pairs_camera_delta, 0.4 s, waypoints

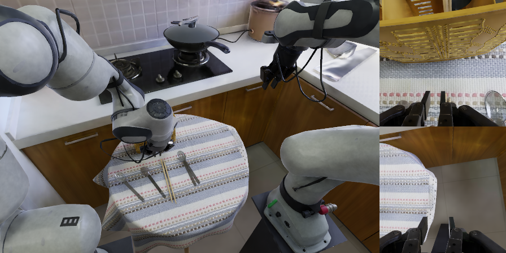R 301 -155 812, -12 59 80, 95 -18 27, 35. L -137 113 903, -13 46 88, 95 -19 25, 18. Camera 791, 0 -68 -73

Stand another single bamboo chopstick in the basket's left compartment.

R: position x=+0 y=+0 z=+0 rotation rx=+0.0 ry=-0.1 rz=+0.0 grip=-1 | L: position x=+9 y=-3 z=+10 rotation rx=-2.7 ry=+3.5 rz=-2.1 grip=+1
